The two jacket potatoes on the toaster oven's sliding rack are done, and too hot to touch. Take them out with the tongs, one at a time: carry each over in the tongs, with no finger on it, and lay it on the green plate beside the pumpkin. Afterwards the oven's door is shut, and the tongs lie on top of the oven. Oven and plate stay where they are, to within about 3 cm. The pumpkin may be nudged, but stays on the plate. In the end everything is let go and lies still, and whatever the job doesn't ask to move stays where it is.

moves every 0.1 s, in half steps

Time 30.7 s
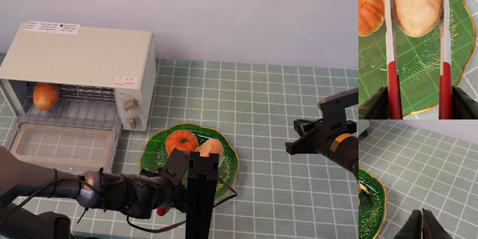C554 R558670370469557576593500537000 L500702349532582547582501442045

L508564507498500502490
L502554506
L496536504
L490526505
L486516505
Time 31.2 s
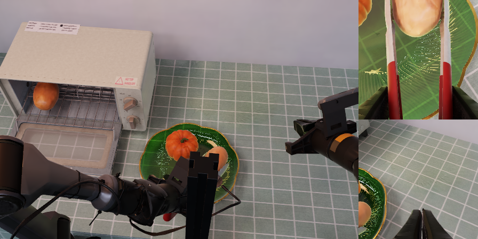C554 R558670370469557576593500537000 L503710350533582546581500441045

L486512505
L486510503500498504514
L484510503500498504507
L484508503500498504505
L484508503
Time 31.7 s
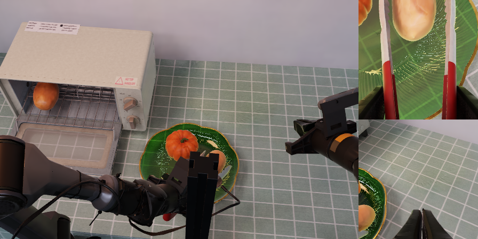C554 R558670370469557576593500537000 L503711350533582546581501441053

L486506503
L492504503
L496502502
L498496500
L498492498
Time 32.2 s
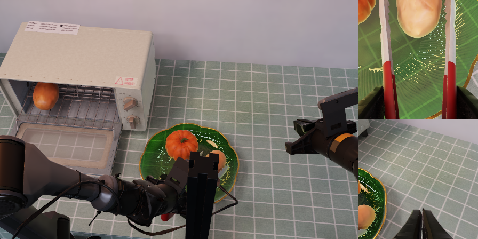C554 R558670370469557576593500537000 L501711350532583546581501441053

L498488498
L498484498
L496474496
L496464496
L496456494
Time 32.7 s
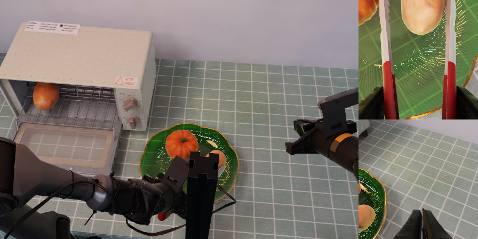C554 R558670370469557576593500537000 L500709350531584546581502442053

L499452490
L495444488
L493436486502498498500
L477436491500496498460
L466442496498496500460
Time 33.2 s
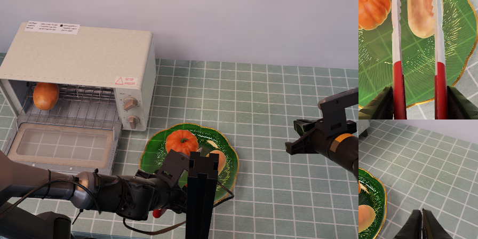C554 R558670370469557576593500537000 L497699348530583546582502443031

L444454506496494500462
L431464512494492502478
L417476519494490502478
L405492520494490504478
L395498521496488504490
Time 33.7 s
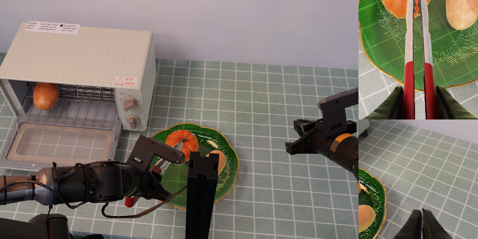C554 R558670370469557576593500537000 L481694352525585546586501449023

L391496521496484502490
L393490519498480500490
L399484517500476500490
L407480516502474498490
L411480516502470498490
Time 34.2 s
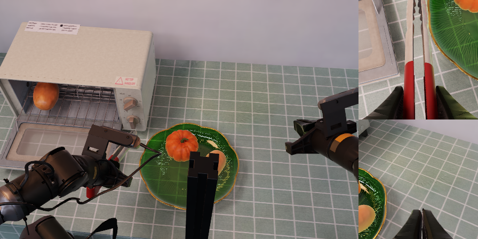C554 R558670370469557576593500537000 L458691357516585549594501467023

L417482515504468498490
L421482515504464498490
L421484517504462498490
L421484519504460498490
L417486523504464498490
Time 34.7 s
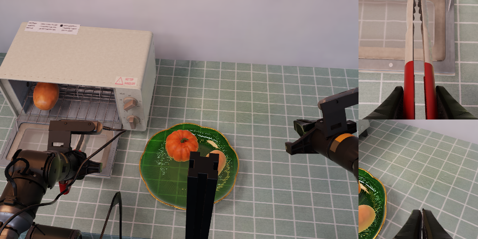C554 R558670370469557576593500537000 L440690359501585552600501496023

L414488528504468498490
L414492534504480500490
L418492539506490500490
L426488541510498501490
L432486540514502501490
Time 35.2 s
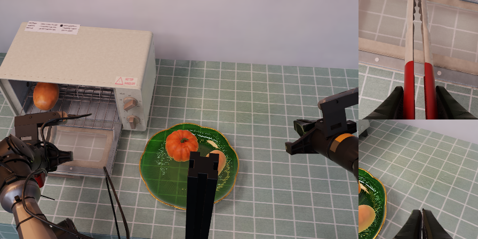C554 R558670370469557576593500537000 L423691363495586551599499510023

L450486533514502503490
L462486527512502503490
L477484522510500501539
L487486517508500501539
L493486514506498502531
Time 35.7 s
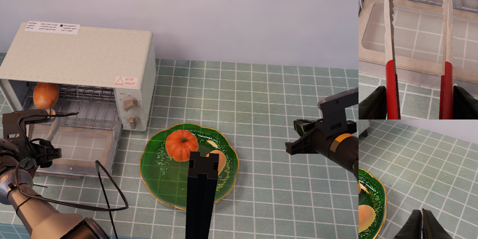C554 R558670370469557576593500537000 L418691366496584554600499509055

L495486512506498502511
L493486512
L493486512
L495488510
L498494506
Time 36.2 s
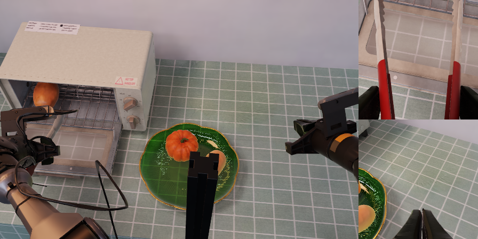C554 R558670370469557576593500537000 L417690367494583556600500510060

L500498504
hold
hold
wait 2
L495504514500502500500
L490510531500504500500
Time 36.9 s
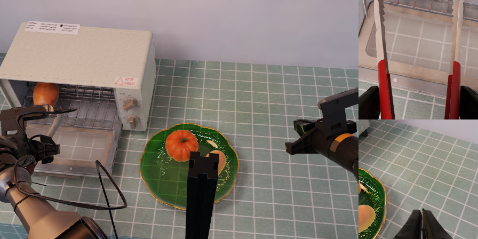C554 R558670370469557576593500537000 L417690368495583556600499510060

L480518557504506500500
L471522576506508502500
L473518580506508504500
L479510578504506504500
L488508565
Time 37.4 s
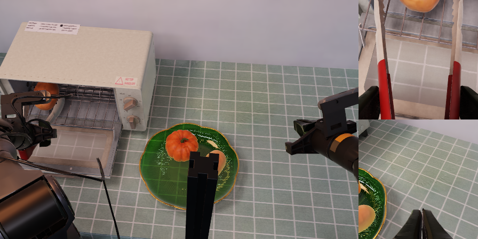C554 R558670370469557576593500537000 L413695383498582557600498506060

L494504559500504502500
L497504542
L500502528
L499502512
L500500504
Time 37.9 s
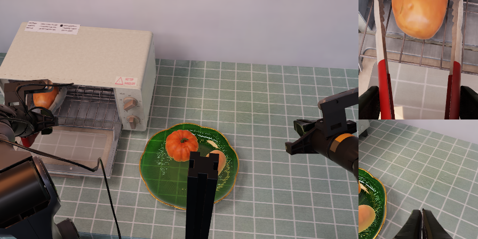C554 R558670370469557576593500537000 L412696390499582557600498505061

L498500500500502502460
L500498500500502502460
L500498500500502502460
L500498498500502502460
L500498500500502502460
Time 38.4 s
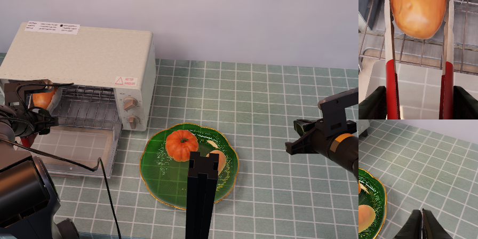C554 R558670370469557576593500537000 L412696390499582557600498505049

L500490500
L498482500
L500478498
L504476496
L504482494
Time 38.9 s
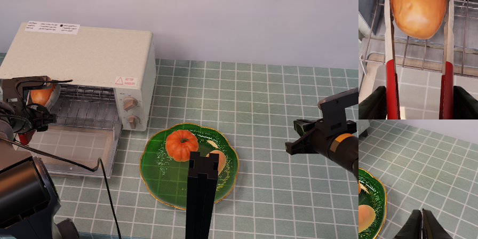C554 R558670370469557576593500537000 L412693391498582557600499504049

L504486494
L504492494
L504494494
L502494496
L502494496
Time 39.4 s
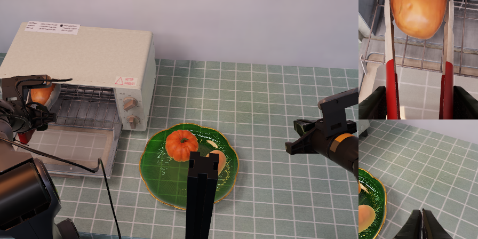C554 R558670370469557576593500537000 L412692391499582557600499504049

L502494496
L502496498
hold
hold
hold
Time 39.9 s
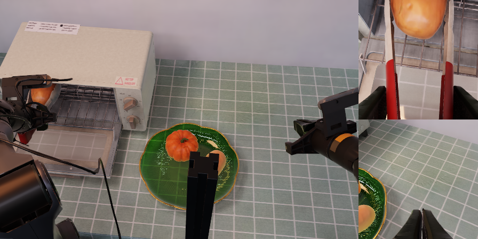C554 R558670370469557576593500537000 L412692390499582557600499504049

L499498490
L501498478
L505496450500496500490
L509500423498494500490
L516504403498490498490
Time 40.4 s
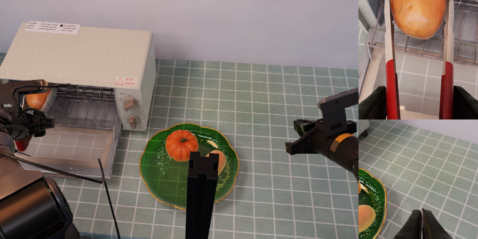C554 R558670370469557576593500537000 L412689385497581559600499507049

L521506392498488498490
L544504407496498498490
L565502424496510498490
L583500445494524498490
L587500456494530496490
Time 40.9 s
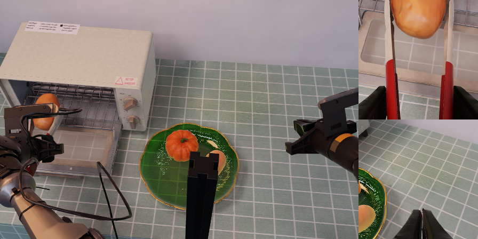C554 R558670370469557576593500537000 L422686367497581559600501504049

L592502462492536497490
L592506462492538497490
L590510462490542497490
L588512462490542499490
L582514463488544499490
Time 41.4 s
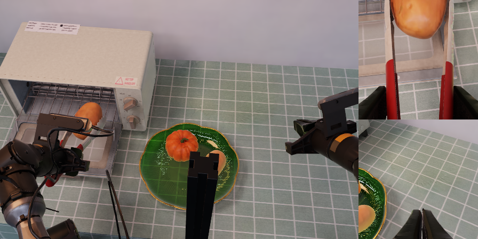C554 R558670370469557576593500537000 L440685360513582555597501475049

L576516465488542501490
L576520465488544501490
L578522465488546503490
L578530463488544505490
L576536463488540507490
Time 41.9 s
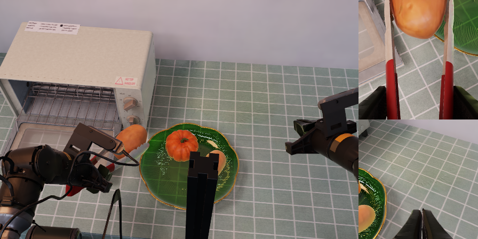C554 R558670370469557576593500537000 L457687351528587541583500444049

L572540465492530505490
L570540467496524504490
L562536472500518500490
L557530476502516498490
L543524485502510498490
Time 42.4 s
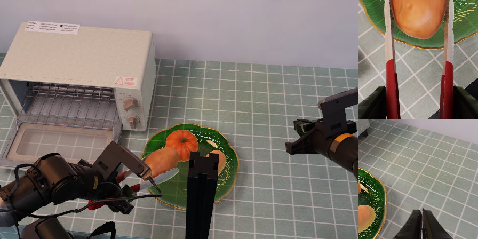C554 R558670370469557576593500537000 L469693344534587535571500430049

L531518490502508498490
L518514497
L508514499
L504512502
L502512502
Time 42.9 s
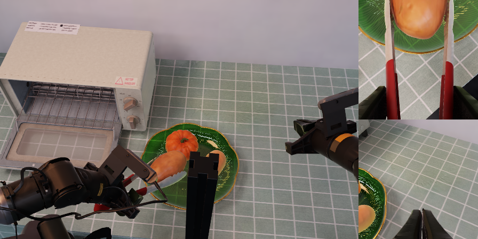C554 R558670370469557576593500537000 L472693343537586535570499429049

L502512502
L502512502
L502510502
L502506500
hold
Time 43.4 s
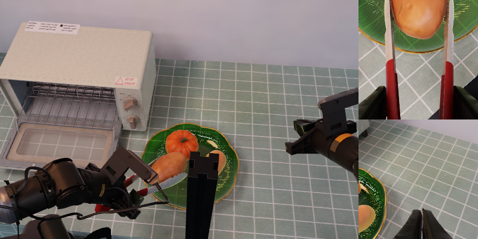C554 R558670370469557576593500537000 L472695343536587534569500428049

hold
hold
hold
R494502500498498500500 L502514504
R488504503 L507528508
R484504503498496498500 L507548512
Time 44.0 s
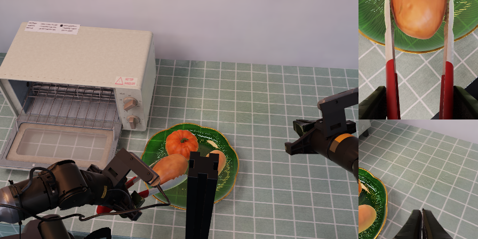C554 R557670370469557576593501538000 L473698344535587534569500428049

R484502503498496498500 L507562516
R484502507498496496500 L507556514
R483502509498494496500 L509544509
R475504512496494496500 L507524508
R469506512496492496500 L504514506
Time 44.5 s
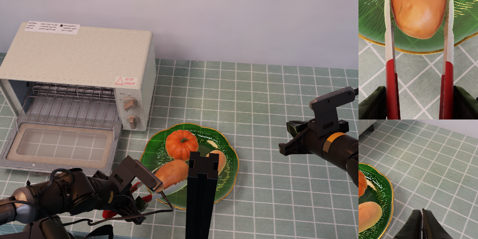C554 R554671370467560573591501540000 L474707346535587534569501428049

R461506513496490494500 L502506502
R457508513496490494500
R453508515498488494500 L500502500500500500514
R453508515498490494500 L500500500500498500507
R453508513498488494500 L498494500500498500505
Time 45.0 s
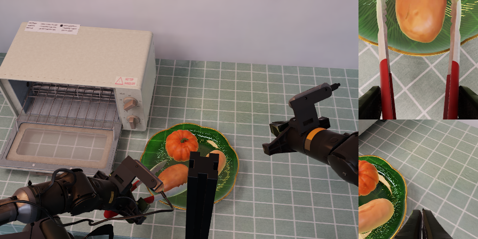C554 R546675371465565568589500547000 L474708346536587535569500428057

R453508513498488494500 L498490498
R451508511498488494500 L494476494
R448510509498490494500 L491464491
R446512507498490494500 L489446489
R446512507500490494500 L487434489
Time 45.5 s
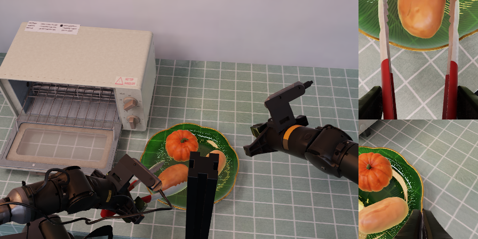C554 R537679372463569562585498552000 L473705345534588534570500428056

R448510509500490494500 L481416489502496498460
R448510509500490494500 L477404489502494498460
R446512507500490494500 L475386514508480493460
R446512505502490494500 L472374536513466489477
R446514505502490494500 L467374554519458487478
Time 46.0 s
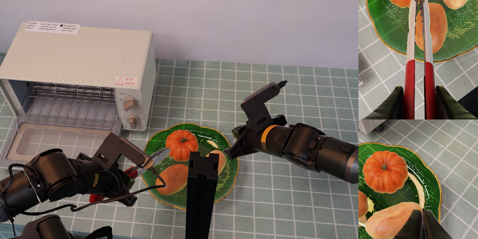C554 R527683373463572558581495558000 L470683347534584542577500437023

R446514505502490494500 L462378561521454487478
R446514505502490496500 L458394559519454489490
R446512503502490496500 L458408557517454491490
R412528502503486492500 L456426561512452495490
R378544500503482488500 L456438565510448497490
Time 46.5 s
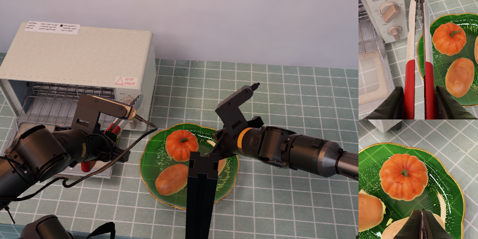C554 R514688373462574555576492564000 L463664360524575561593500464023

R356558497507480488500 L453450575508440499490
R350564498509480487500 L451460583506434500490
R351566496513482491500 L448468598506426502490
R351566496516482493500 L445474606506424502490
R357568491518482495500 L441484616510422501490
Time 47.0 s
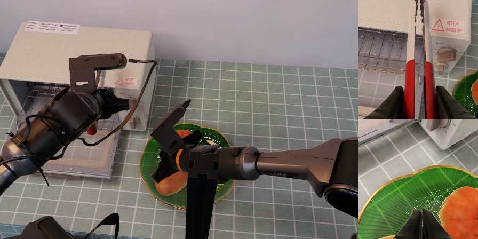C554 R484703371459574554565483574000 L455658379493573568600501510023

R363568489518484497500 L440492622512422503490
R385560487518486499500 L434502629516422505490
R407550488516488499500 L430506633518422507490
R442530496514494499500 L422512631521426511490
R464514500510498499500 L416516630523428515490
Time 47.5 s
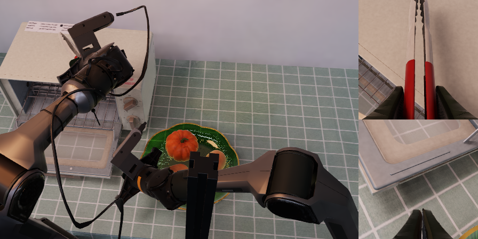C554 R464715368454570554557477579000 L443663407455567560581503558023

R482502505508500499500 L419518607521440517490
R490496507506502500500 L425516587519448517490
R497494508506502500500 L441506554515464513490
R498494506506502500500 L456496533511474511490
R498496506506502500500 L469488512507484508490
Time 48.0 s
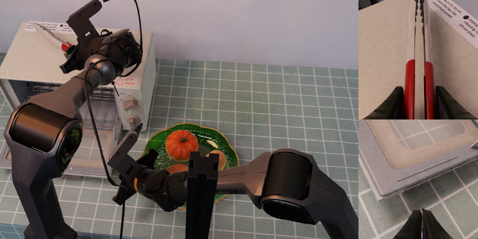C554 R462716368453570555557476579000 L433670423436558551564503577023

R498496506506502500500 L478482501504490506490
R498496504 L484480495504492504490
R498498504 L486480495504492504490
R500498502 L486480495504492504490
L486480493502494504490
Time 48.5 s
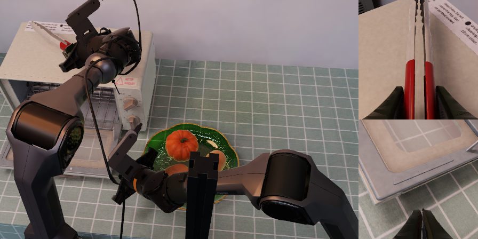C554 R462715368454568557557474578000 L432669424434556550562502578023

L488486495502494504490
L492490497
L496492498
L498496498
hold
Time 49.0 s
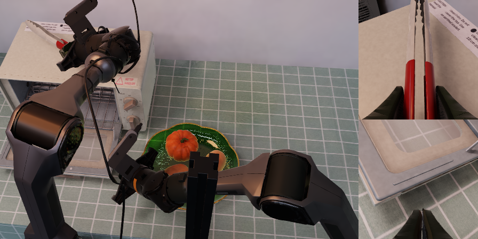C554 R462715368454568557557474578000 L431668423432555549560503580023

hold
L496512502
L492522507498502498490
L491534509
L491544511
R496514498498500498500 L497542508
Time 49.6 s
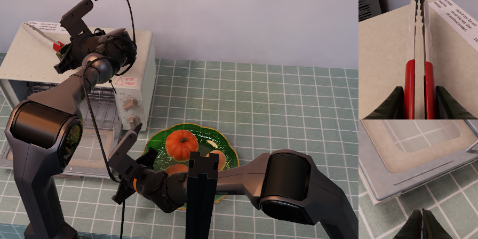C554 R462715368454568557557474578000 L429670423432555548559502581023

R494528496496498496500 L501536508
R486544493496498496500 L504524506
R479552491494498496500 L502518504
R467540492494498498500 L502516502496502498540
R456524495 L504516502496502498540
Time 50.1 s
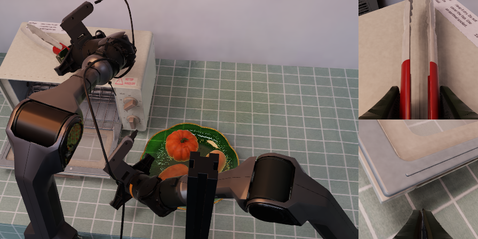C554 R459723368456571555557474578000 L428672424433555549559501580039

R458512495 L504514502496502498540
R466508496 L504514502496502498540
R480494497 L504512502496502498527
R484478497500498502500 L504510502498502500513
R484446499505498508500 L504510500
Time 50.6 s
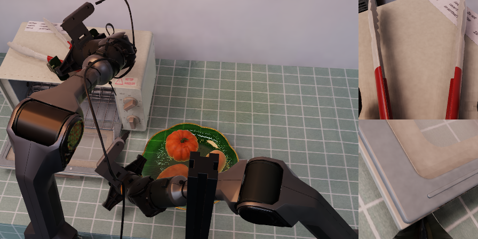C554 R456725368457572555556474578000 L429674425433556549560502580091

R482422503509498511500 L502506500
R481394513511498515500 L504490498504500498500
R479376523513496517500 L504472496508502495500
R480372537515496519500 L495444492516500493500
R481372547515496521500 L487416489523500488500
